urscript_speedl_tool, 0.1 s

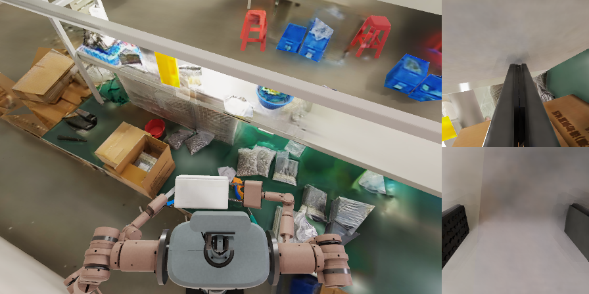R 91 1287 536, -94 27 22, -2 59 -81, 82. L -232 1291 545, 60 18 78, -30 95 1, 0. Camera 1442, 2 84 55, 100 -3 0

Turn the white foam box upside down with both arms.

speedl(in_tool([0.070, 0.025, 0.025, -0.36, 0.27, 0.82]), a=5) # right
rq_move(1) # right
speedl(in_tool([0.009, 0.076, 0.026, 0.00, 0.00, 0.00]), a=5) # left
rq_move(255) # left
